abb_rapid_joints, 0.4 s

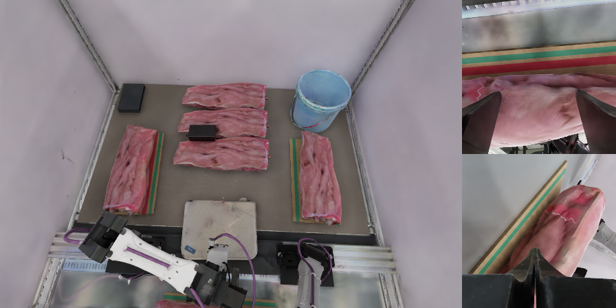R joints 156 143 112 -59 59 -14, -340 8 53, 33 78 -53, 0 56 83, 0. L joints -111 100 77 -66 -3 -107, -139 5 94, 4 -5 -100, -6 -100 4, 91. Camera -110 -48 968, 47 2 -88, 4 -100 0
T_ROB_R: MoveAbsJ [156.0,142.8,111.8,-58.9,58.7,-14.4], vmax, fine, tool0;
T_ROB_R: g_MoveTo 0.0;
T_ROB_L: MoveAbsJ [-111.1,99.6,76.7,-65.8,-3.4,-107.4], vmax, fine, tool0;
T_ROB_L: g_MoveTo 90.6;

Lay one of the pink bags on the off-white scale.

T_ROB_R: MoveAbsJ [155.3,143.3,110.2,-59.4,58.4,-13.0], vmax, fine, tool0;
T_ROB_R: g_MoveTo 0.2;
T_ROB_L: MoveAbsJ [-109.6,100.7,71.0,-54.6,2.6,-104.5], vmax, fine, tool0;
